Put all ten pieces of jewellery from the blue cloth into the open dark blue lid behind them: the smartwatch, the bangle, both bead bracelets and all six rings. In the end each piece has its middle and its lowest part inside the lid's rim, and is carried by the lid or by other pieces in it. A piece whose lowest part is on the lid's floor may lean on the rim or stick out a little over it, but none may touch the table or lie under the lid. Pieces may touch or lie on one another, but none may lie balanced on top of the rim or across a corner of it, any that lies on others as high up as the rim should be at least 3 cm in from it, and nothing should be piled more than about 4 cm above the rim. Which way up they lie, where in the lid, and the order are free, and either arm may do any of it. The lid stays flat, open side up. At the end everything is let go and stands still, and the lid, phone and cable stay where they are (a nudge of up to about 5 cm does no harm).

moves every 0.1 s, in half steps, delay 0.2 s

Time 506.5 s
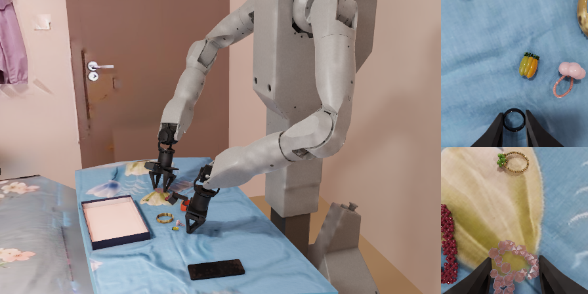C520 R441719727483594470413500550045e486604823 L475719646465594502505500600021e576617596 E500555

R500502500500500500506 L500502500500500500495
R500486500 L500490500500500500506
R500470500 L500478500
R483442481 L500452500
R461424462500504500500 L496430494498498499500
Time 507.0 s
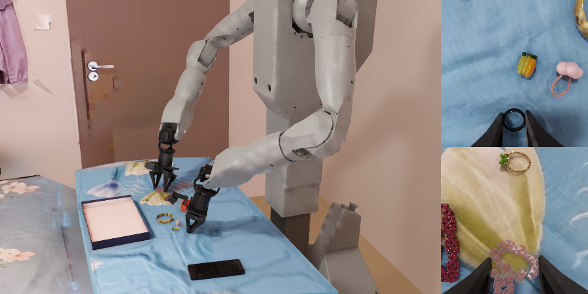C520 R442718727483594470413500549044e485603823 L475718647466594502506500600021e576617596 E500555

R424438421497508503500 L460424488499492502500
R406466391494512504500 L424430485499490502500
R411496376497516503500 L393460484499486502500
R419500371495518502500 L377482492501484503500
R422504374495522502500 L376500495501482503500
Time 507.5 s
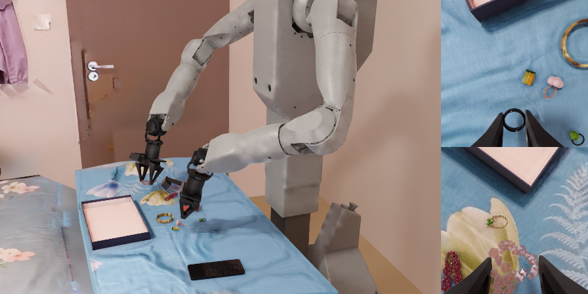C520 R427706714480594471417499556044e480603816 L467704644466594500500500600021e573615594 E500555

R417504376495526502500 L377500498500482500500
R414502375495526502500e483534353 L382508497500482500500
R406498366495528502500e484524339 L383514500502480501500
R407504368494528504500e489518326 L413536500502482501500
R409510369494528504500e496510311 L443560505502482501500e441512557
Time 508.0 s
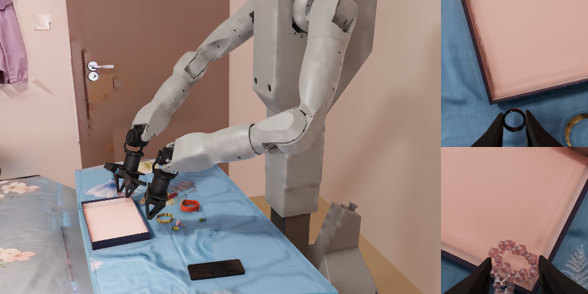C520 R410708690474593473428500570044e476612788 L439704641467594494484501599021e554619606 E500555

R430534394496526505500e509510324 L474564508502486501500
R448556415497524503500e520510333 L496564505501488498500
R470558442497516501500e524510368 L501544504500494500500
R487552461497510501500e524510400 L499530504
R499532480e515508446 L498516506
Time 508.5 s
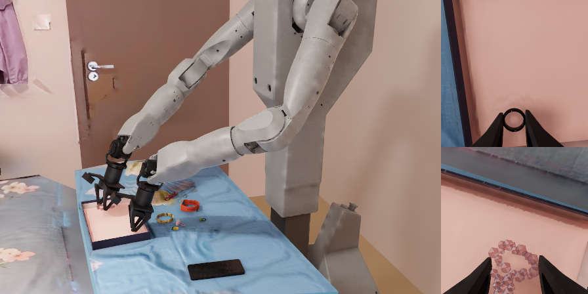C520 R395712672467591475440500580044e475613761 L429715640467594490472500596021e543621617 E500555

R504512489 L498506506
R497504501 L497502503
R496504505
hold
hold
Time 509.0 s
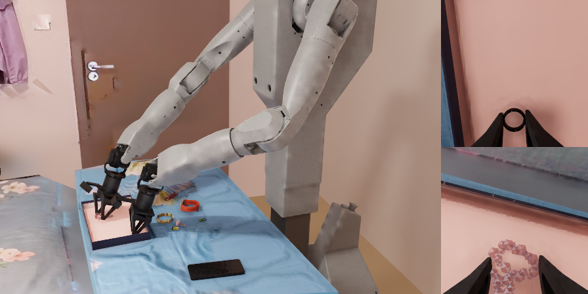C520 R395717668466591476443501582044e478614750 L429718640467594490471500596021e542622619 E500555

hold
hold
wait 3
R498502499500500500514 L500504500500498500519
R500502500500500500512 L500502500500498500519
R500486500500500500508 L502490501500500500513
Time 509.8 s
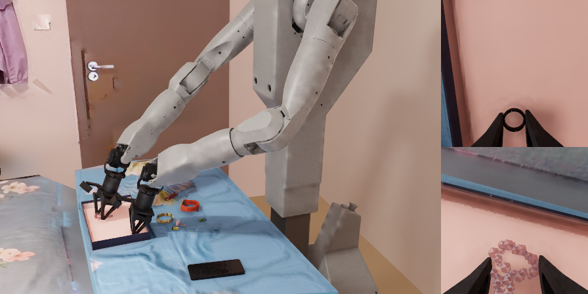C520 R395717668466591476443501582046e478614751 L429718640467594490471500596023e542622619 E500555

R502474501 L502476501
R521454518 L513450505501502498500
R541442538 L528434504501504498500
R577462569501494496500e508520648 L565448520501516496500
R605494598505490493500e524522658 L601476533501528492500
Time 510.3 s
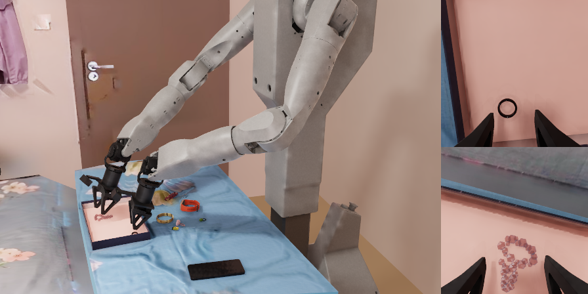C520 R396709667465590475443501582055e477614759 L429710643466594490472500596038e544621616 E500555

R623516611507484492500e532518658 L625504541501540485500
R634520612507482492500e535508655 L628514545499546485500
R632514610507478492500e532496646 L617506541498554487500
R629508609507478492500e529486636 L612502537497558486500e517452436
R624506609509478493500e528478627 L604496536496558488500e498444440
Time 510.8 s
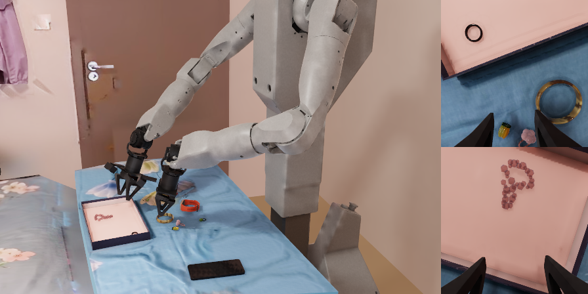C520 R417705684470592474436501577055e481616788 L454706655473596502504499600038e556618603 E500555

R620508608509478493500e527472618 L593486532493558489500
R608510595508478495500 L576488525493554491500
R591510582506482494500 L568498525493550491500
R567518561506486496500 L551518518494540494500e468474488
R554526545505488498500 L530530511493532495500e465484498
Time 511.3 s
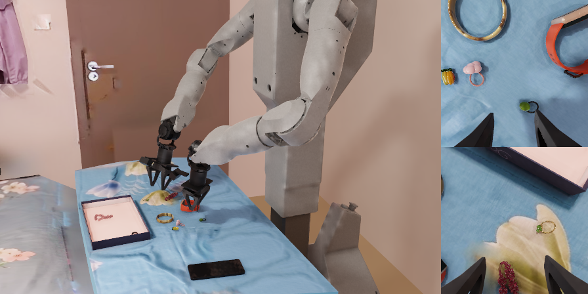C520 R444706707479594475423500564055e486611814 L480706666487599509552499585038e557608593 E500555

R530530522503492499500 L504526501496518499500
R514528507e491496497 L488518504497508501500
R504518499e488498493 L489508502
R498506499 L494506498
R489496494
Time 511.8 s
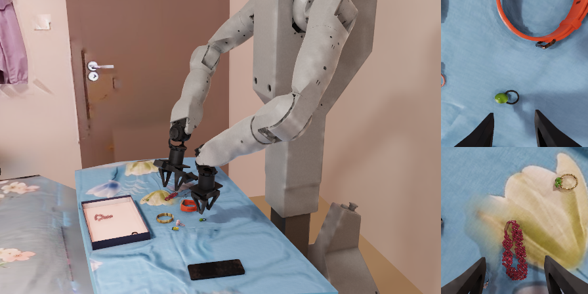C520 R454712715483595476419500558055e489609820 L487712668493600507568500573038e552605592 E500555

R496498494
R501504498
R503504499
R503502499
R503504499
R501504498
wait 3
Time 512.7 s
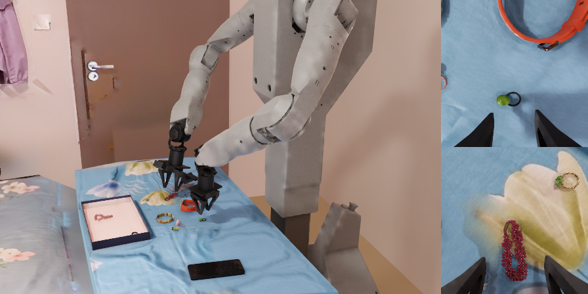C520 R453712714482595476419500558055e488608820 L487712668493600507568500573038e552605592 E500555

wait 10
R499510502501500498495 L498512499502500501509
R501518503501500498495 L496520499502500501509
R499524502500500500494 L498526495500500500506
R502526501 L498526499
R504522499 L499522504e510524512
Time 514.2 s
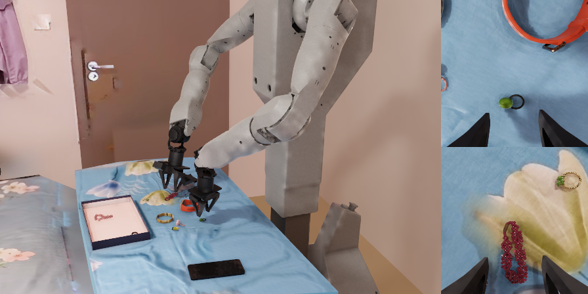C520 R453713714483595476419500558050e487609819 L486714667492599507568500573046e552605593 E500555

R503518499e490500492 L499520504e512524513
R504516499e488498491 L506522502
R502514501 L514524503
R491506495 L506516502
R491508495 L503514503
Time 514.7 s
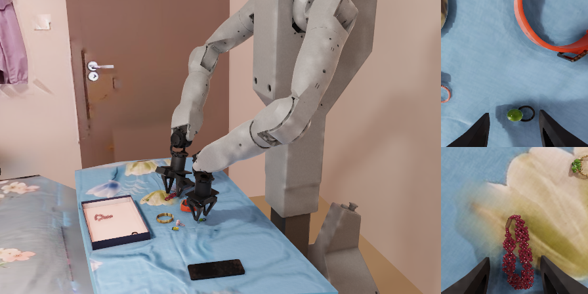C520 R455718716484596477418500558048e487609818 L484718667491599507568501573046e552608595 E500555

R497510497 L502512505e510518508
R501510498 L502512505e512518509
R501508498 L511512506
R501506498 L511512504
R501504498 L506508502
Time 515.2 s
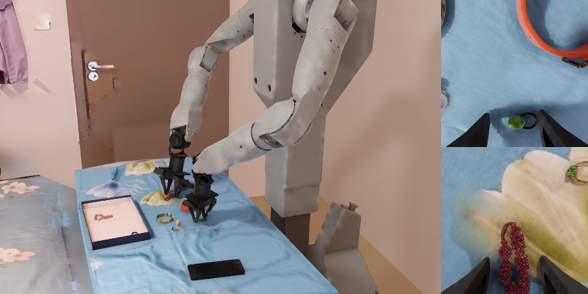C520 R453719715483596476419500558048e486609817 L483719667491599508568501574046e553610596 E500555

R501504498 L504506501
R501504498 L503504503
R501504498 L503504503
R500504500 L503504503
L503504503
L502504501
L502504501
L502504501
L502504501
L502504501
L502504501
L502504501
L502504501
L502504501
L502504501
L502504501
L502504501
L502504501
L500504500
L500504500
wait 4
R500504500500500500495 L502504501500502500495
R500504500500500500495 L502504501500502500495
R500502500500500500492 L500504500500500500492
R500502500500500500492 L501504498500500500492
R500502500500500500492 L501504498500500500492
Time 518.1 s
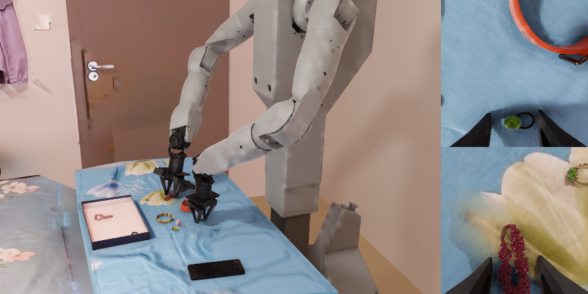C520 R453719715483595476419500558042e486609817 L484720667492599507569500573042e553610596 E500555

R499504502500500500492 L501504498500500500492
R502504501500500500492 L501504498500500500492
R500502500500500500492 L501504498500500500492
R500502500500500500492 L502504501500500500492
R499504502500500500495 L502504501501500498492
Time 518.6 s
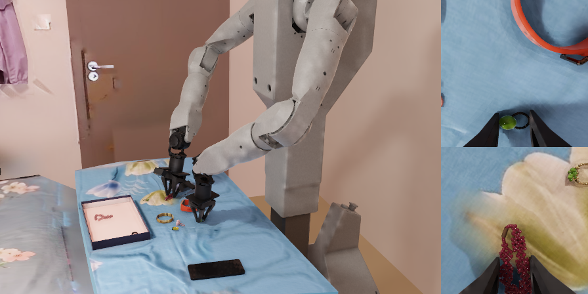C520 R453719715483595476419500558029e486609817 L484720667491599507569501573027e553610596 E500555

R499504502500500500495 L502504501501500498495
R500502500500500500506 L504504501501500498495
R500488500 L502488501500500500506
R500474500 L502472501
R484448490 L490436498500498500500
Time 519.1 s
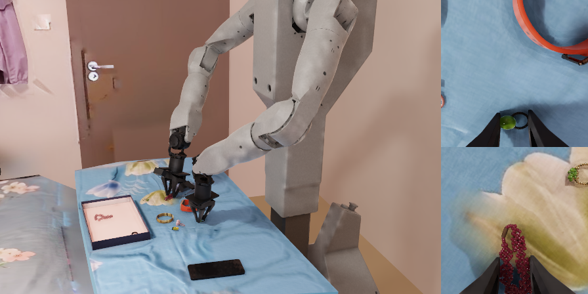C520 R453719714483595475419500558028e486609817 L484720667492599507569501573026e553609596 E500555

R461426484502504501500 L470406489499496502500
R418438457501510503500 L414418473500486506500
R392466439499514502500 L358434459500478513500
R385494430499520502500 L334462452498468516500
R394500423500524500500 L348484466502464513500
